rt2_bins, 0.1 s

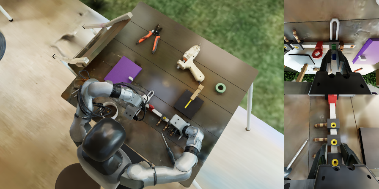R 309 -131 13, 1 65 -76, 100 -3 -1, 31. L 290 53 62, 22 1 -98, 0 100 1, 10. Camera 51 -151 1237, 23 19 -96, 61 -79 -1

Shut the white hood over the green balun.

0 128 128 128 128 128 128 166 127 128 126 128 129 128 230
